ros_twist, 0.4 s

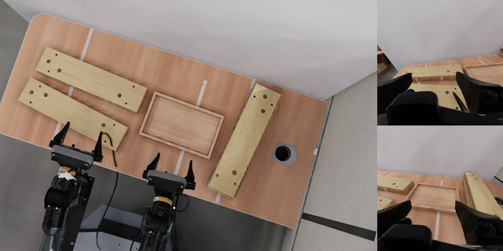R 186 -134 134, 89 8 -45, 11 -99 4, 100. L 180 161 161, 97 7 -25, 4 -99 -13, 100. Camera 137 -197 1521, 12 4 -99, 33 -94 0

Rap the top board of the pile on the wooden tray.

right_twist: {linear: {x: 0.099, y: -0.052, z: 0.019}, angular: {x: -0.05, y: 0.53, z: -0.18}}
right_gripper: {position: 0.100}
left_twist: {linear: {x: 0.000, y: 0.000, z: 0.000}, angular: {x: 0.00, y: 0.00, z: 0.00}}
left_gripper: {position: 0.100}
